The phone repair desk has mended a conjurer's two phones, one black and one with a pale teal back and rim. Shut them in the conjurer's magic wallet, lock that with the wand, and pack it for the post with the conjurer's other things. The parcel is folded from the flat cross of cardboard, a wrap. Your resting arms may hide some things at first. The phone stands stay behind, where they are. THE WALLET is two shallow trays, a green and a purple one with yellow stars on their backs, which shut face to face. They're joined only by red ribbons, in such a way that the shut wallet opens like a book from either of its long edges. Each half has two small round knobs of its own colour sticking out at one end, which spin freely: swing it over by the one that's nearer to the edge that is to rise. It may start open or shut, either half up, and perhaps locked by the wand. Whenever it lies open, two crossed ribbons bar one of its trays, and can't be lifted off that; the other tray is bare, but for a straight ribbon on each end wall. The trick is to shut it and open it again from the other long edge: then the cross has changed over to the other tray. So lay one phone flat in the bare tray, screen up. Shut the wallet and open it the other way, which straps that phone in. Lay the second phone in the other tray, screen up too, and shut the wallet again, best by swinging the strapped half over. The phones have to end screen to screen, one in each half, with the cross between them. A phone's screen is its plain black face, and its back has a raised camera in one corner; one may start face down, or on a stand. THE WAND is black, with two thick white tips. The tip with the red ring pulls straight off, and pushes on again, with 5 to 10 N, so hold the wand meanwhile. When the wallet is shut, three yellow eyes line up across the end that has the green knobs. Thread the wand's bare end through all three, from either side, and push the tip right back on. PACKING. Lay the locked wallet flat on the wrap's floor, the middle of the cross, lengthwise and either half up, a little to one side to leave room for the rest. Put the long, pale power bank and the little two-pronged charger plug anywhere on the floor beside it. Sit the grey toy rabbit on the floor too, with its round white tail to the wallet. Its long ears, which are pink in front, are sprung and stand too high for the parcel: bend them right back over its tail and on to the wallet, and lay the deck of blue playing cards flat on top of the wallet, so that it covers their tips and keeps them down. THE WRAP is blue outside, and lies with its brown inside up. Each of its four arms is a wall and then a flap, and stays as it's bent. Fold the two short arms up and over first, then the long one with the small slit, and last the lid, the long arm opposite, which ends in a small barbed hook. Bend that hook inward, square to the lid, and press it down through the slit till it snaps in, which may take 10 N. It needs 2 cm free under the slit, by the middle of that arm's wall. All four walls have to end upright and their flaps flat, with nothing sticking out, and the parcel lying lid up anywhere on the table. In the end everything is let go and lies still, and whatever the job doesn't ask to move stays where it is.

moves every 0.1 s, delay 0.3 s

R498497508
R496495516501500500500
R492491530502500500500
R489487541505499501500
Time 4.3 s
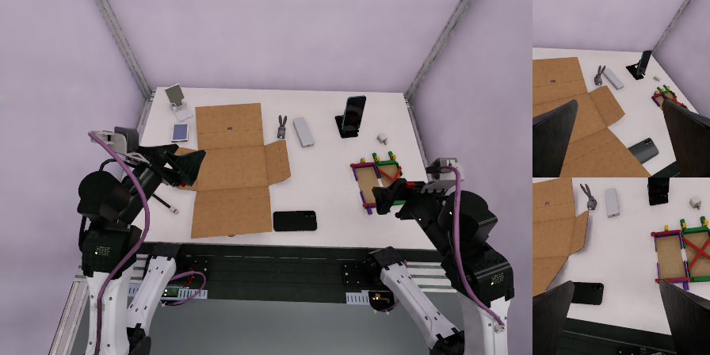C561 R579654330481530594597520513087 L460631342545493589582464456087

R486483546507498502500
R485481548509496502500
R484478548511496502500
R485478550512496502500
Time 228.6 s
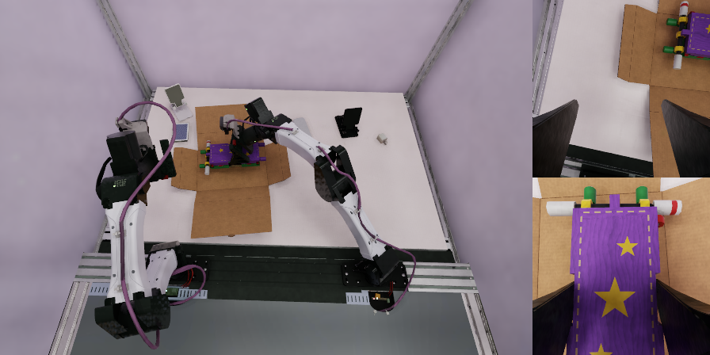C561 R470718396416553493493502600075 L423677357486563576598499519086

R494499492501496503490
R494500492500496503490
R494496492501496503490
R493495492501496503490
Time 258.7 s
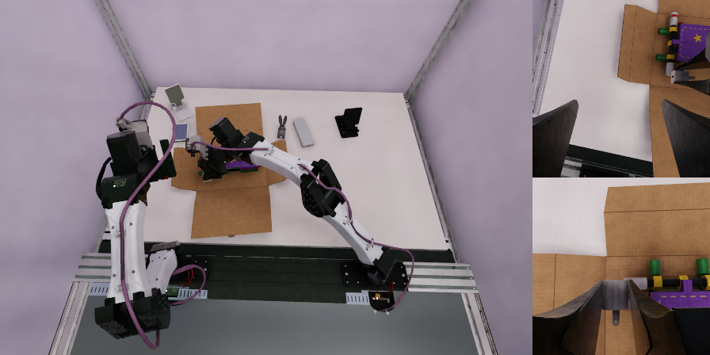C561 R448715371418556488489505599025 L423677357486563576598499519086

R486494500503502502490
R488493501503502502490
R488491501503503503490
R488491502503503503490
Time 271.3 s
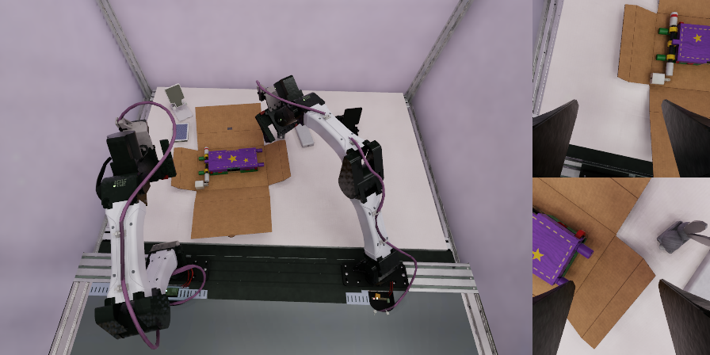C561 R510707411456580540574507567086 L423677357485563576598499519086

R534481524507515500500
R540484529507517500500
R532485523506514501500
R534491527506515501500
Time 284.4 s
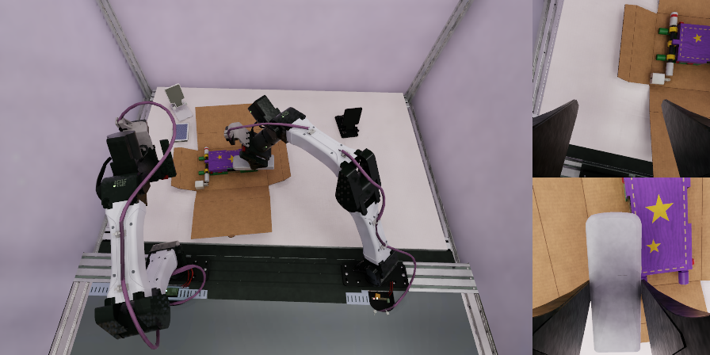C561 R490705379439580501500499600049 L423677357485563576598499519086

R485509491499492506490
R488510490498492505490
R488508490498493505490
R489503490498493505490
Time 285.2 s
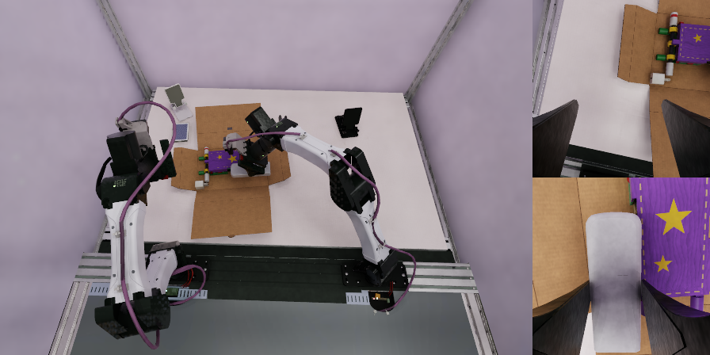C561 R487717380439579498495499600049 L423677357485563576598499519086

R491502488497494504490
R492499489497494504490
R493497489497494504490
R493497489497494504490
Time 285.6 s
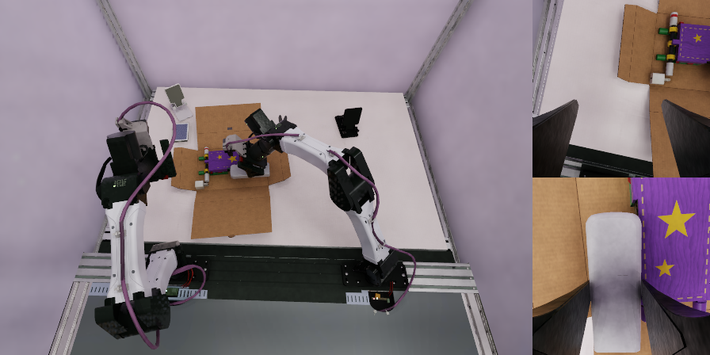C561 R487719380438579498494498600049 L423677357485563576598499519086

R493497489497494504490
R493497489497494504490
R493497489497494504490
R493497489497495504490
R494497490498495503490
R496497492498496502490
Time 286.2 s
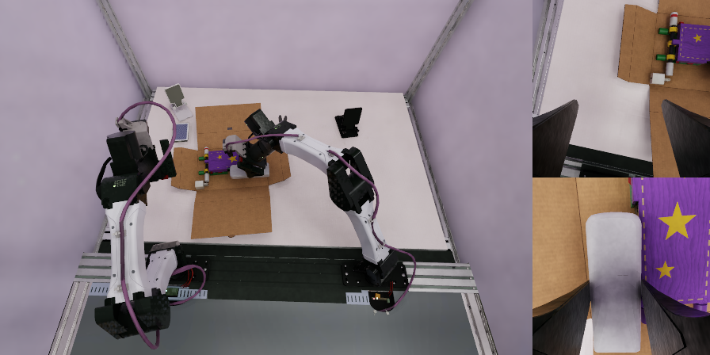C561 R486720380438578498494498600049 L423677357485563576598499519086

R497498493499497502490
R497498494
R498498495
R498496496
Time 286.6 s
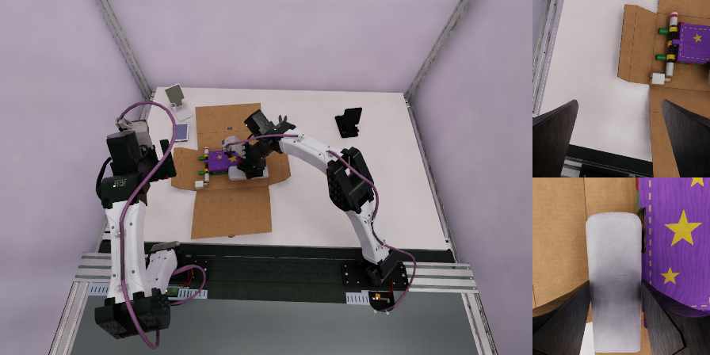C561 R485719378437577495491499600049 L423677357485563576598499519086

R497495496
R497495496
R497495496
R497495496
R497495496
R497496496
R498496497
R499496498
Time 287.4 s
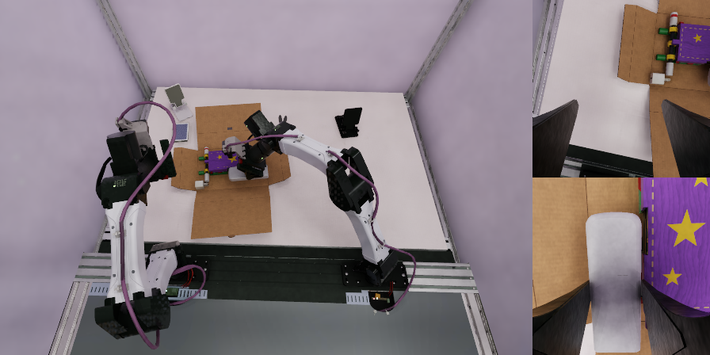C561 R485720378437577494490500600049 L423677357485563576598499519086

R500497499
R500497500
R500497500
R500498499
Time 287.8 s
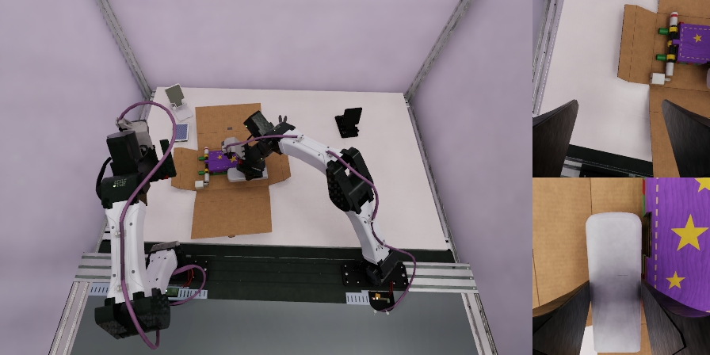C561 R485720377436576493489500599049 L423677357485563576598499519086

R500499498
R500500497
R500502496500499502490
R499501496
R498498497501500503490
R498493499502500503490
R497490500502500503490
R498487501502500503490
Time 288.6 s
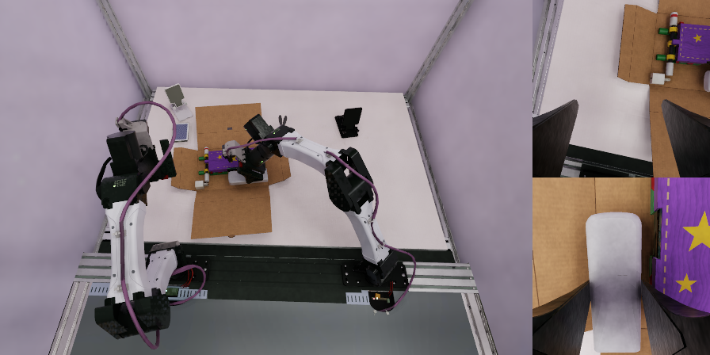C561 R485723375436577491488502599049 L423677357485563576598499519086

R498486501502500503490
R498486501502500503490
R499486501502500503490
R499487501
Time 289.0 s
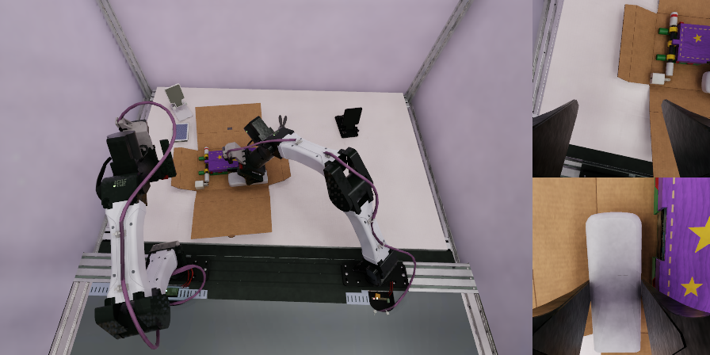C561 R485724375436576491488502599049 L423677357485563576598499519086

R499487501
R500487501
R500486501
R500486501
R500486501
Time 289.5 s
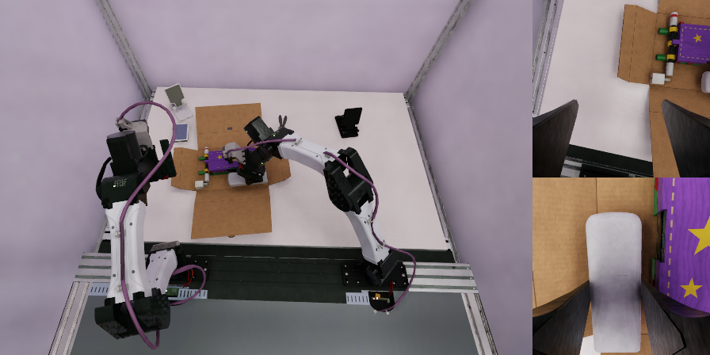C561 R484724375436576491488502599049 L423677357485563576598499519086

R500486501
R500486501
R500487501
R500487501
R499488502
R499491502
R500494502
R500494502
R500494502
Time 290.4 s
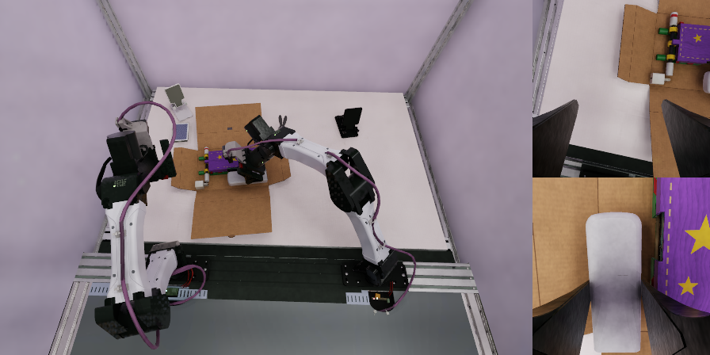C561 R484723375435575491488501599049 L423677357485563576598499519086

R500494502
R500494502
R500494502
R500495502
R500496501
R500497501
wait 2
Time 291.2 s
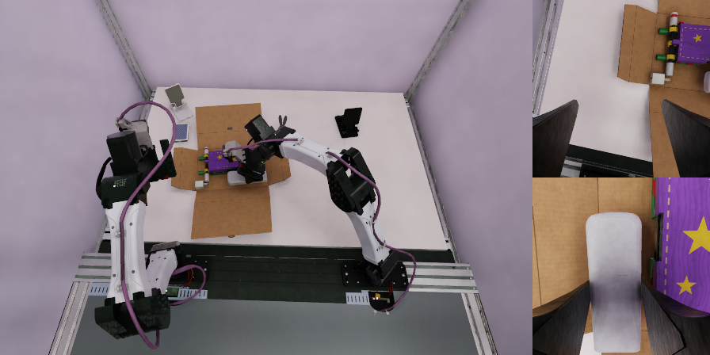C561 R484722375434575491488501599049 L423677357485563576598499519086

hold
R500502501
R500504501
R500510501
R499515501
R500515500
R500516500
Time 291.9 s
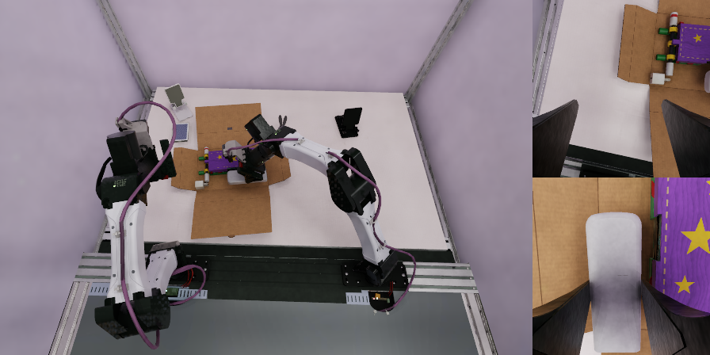C561 R484721375434575492488500599049 L423677357485563576598499519086

R500517501
R500519500
R501520500
R500521500
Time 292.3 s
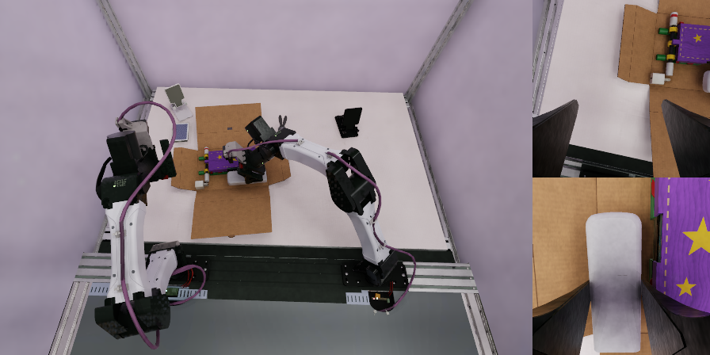C561 R484723375434574492488499599049 L423677357485563576598499519086

R501521500
R500520500
R501522499498501498490
R501520499497501497490
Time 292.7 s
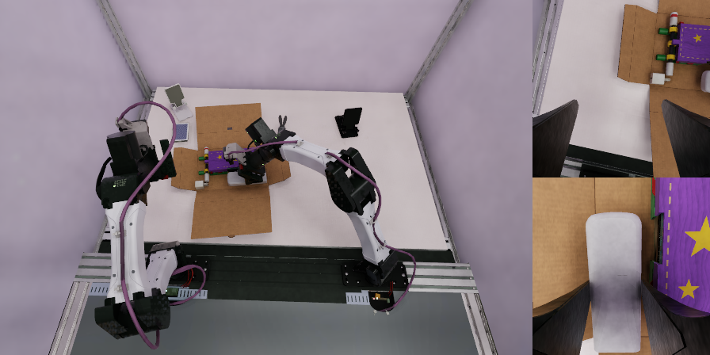C561 R484724375433574493488498599049 L423677357485563576598499519086

R502520499497501497490
R502519499497501497490
R502519499497501497490
R502519499497501497490
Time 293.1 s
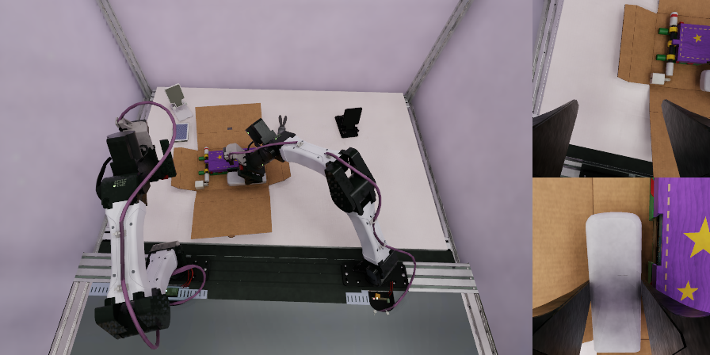C561 R484725375432573493488497599049 L423677357485563576598499519086

R502519499497501497490
R502519499497501497490
R502519499497501497490
R502518499497501497490
R502513499498501498490
R502505500
R502504500
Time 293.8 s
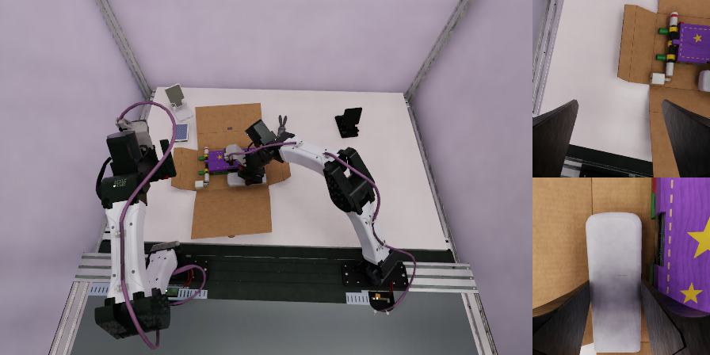C561 R484727375433574493488499599049 L423677357485563576598499519086

R502504500
R501504499
R501504499
R501504499
R502504500
R502504500
R502504500
R501504499
R501504499
R501504499
R502504500
R502504500
R502504500500500499514
R501504499500500499509
R501504499500500499509
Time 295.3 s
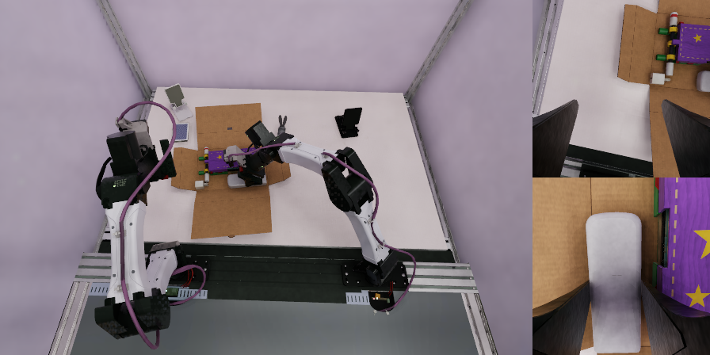C561 R484728375433574492488500599049 L423677357485563576598499519086

R501503501
R502502501
R502502501
R502500501
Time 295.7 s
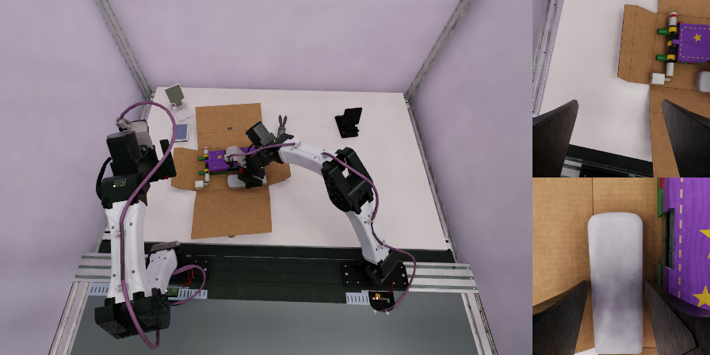C561 R484729375433574492488500599058 L423677357485563576598499519086

R502497501
R502489501
R502482501
R502469501
R503457501
R509446503500504497500
R518440502500508496500
R528442501499514493500
R536444502499519490500
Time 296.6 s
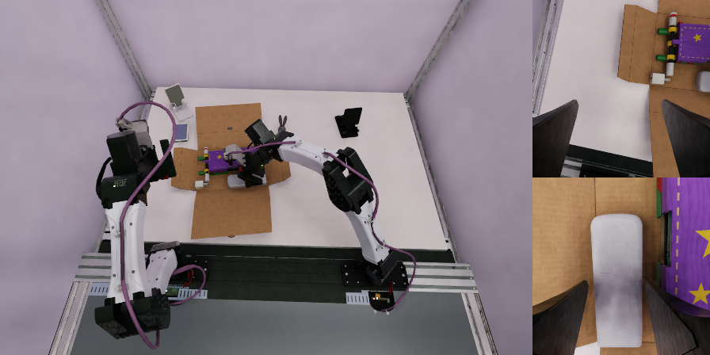C561 R484726375434575491488501599058 L423677357485563576598499519086

R538448510501524490507
R538455515501527490507
R536462518502529490509
R535467520502529490500
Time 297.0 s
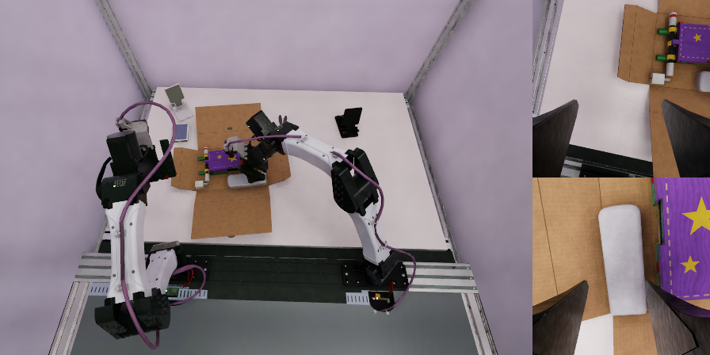C561 R489716374438578494498505600059 L423677357485563576598499519086

R532468523503530491506
R530466525505530492500
R529466527506531494505
R529466528507531494500
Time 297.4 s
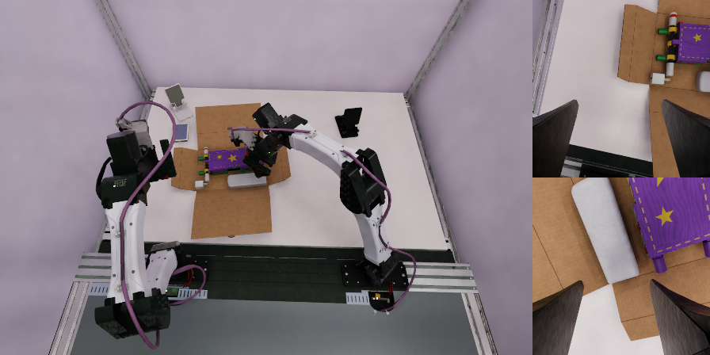C561 R497712379446584507522506597068 L423677357485563576598499519086

R528468529507531495506
R527468531508531496500
R525471532509531497506
R526477532508531497500
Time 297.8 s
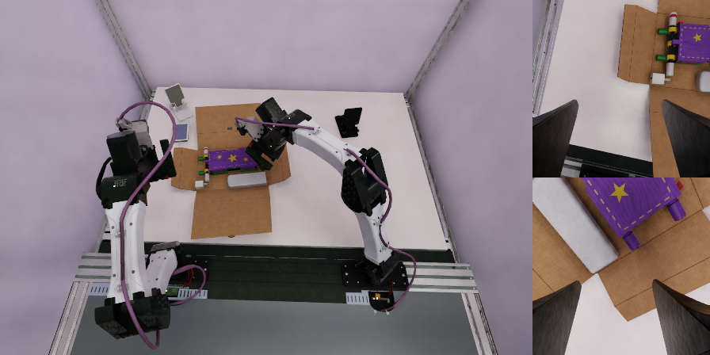C561 R502710384455587519544503590073 L423677357485563576598499519086

R524481534509531498506
R523483537509531498500
R521487540510532499506
R520491542511532499500
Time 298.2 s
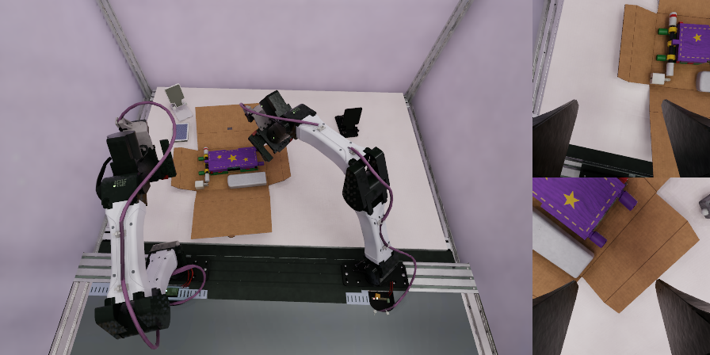C561 R508706392465587535568498573080 L423677357485563576598499519086

R519493542511532500500
R518492544513531501500
R517490547515531502500
R517490548516531503500
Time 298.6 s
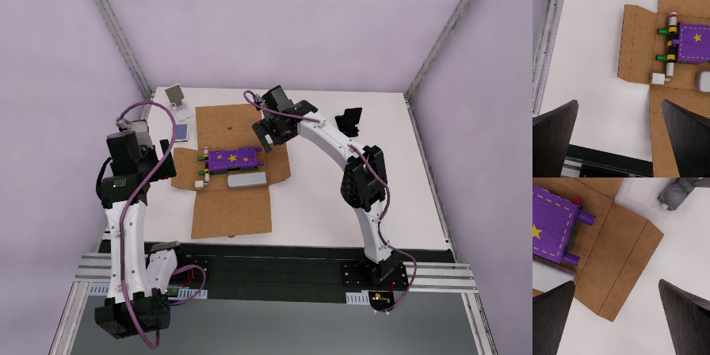C561 R512706401477585547585494553086 L423677357485563576598499519086

R516490550517530504500
R514491551518530505500
R512494551518528505500
R510494548517525505500
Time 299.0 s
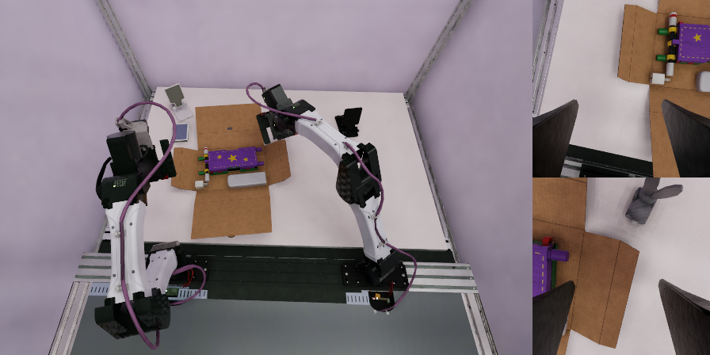C561 R515709411489581557595493529086 L423677357485563576598499519086

R509493543516522504500
R509488531513516503500
R508487526512513502500
R508486522511511501500
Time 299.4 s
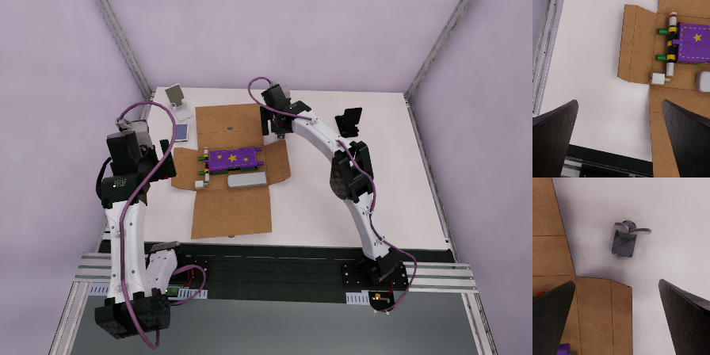C561 R516713422498575567600496507086 L423677357485563576598499519086

R507489522511510501500
R508492521510509500500
R508492519509509500500
R509491517508508499500
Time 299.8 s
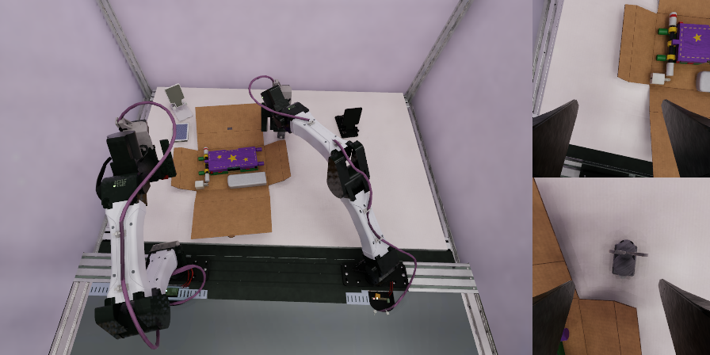C561 R516715427502571571600499499086 L423677357485563576598499519086

R510493515507508499500
R510494513507507499500
R510492512507507498500
R510491511506506498500
